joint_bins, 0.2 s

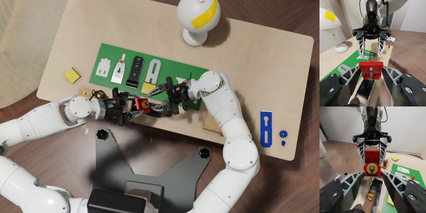R joints -4 -60 -25 -59 76 -23 75, 424 -1 193, -36 84 -41, 92 40 1, 49. L joints -1 -22 25 -118 -71 9 -14, 401 48 192, 34 -77 -54, -92 -40 0, 44. Camera 163 -93 1413, 20 5 -98, 20 -98 -1

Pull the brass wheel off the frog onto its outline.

127 127 128 126 127 128 124 152 128 128 128 128 128 128 128 95
